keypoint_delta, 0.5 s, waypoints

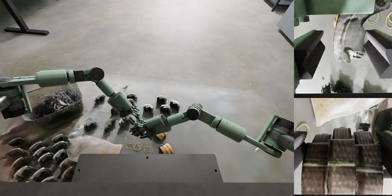R -58 720 348, -77 63 5, -59 -74 32, 68. L -56 686 397, 58 75 -31, -78 63 5, 44. Base. Camera 928, 0 77 64, 100 0 0

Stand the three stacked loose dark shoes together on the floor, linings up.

R499497500490489505507509495 L445415529496504501503498500 B500500500
